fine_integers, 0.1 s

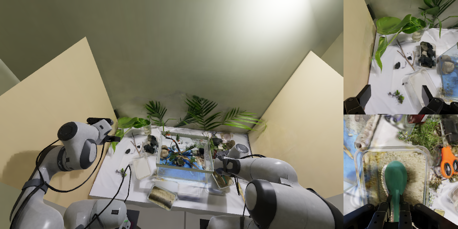R 346 -366 82, -4 2 -100, 38 -92 -3, 15. L 349 373 389, 47 0 -88, 4 -100 3, 88. Camera -73 -5 1109, 68 4 -73, 10 -99 3
34580,-36638,8212,-30587,-6034,516,1543,34861,37285,38935,30294,748,7620,8831

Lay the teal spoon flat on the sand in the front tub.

34383,-36375,8014,-30555,-6033,513,0,34861,37282,38939,30294,747,7621,8836
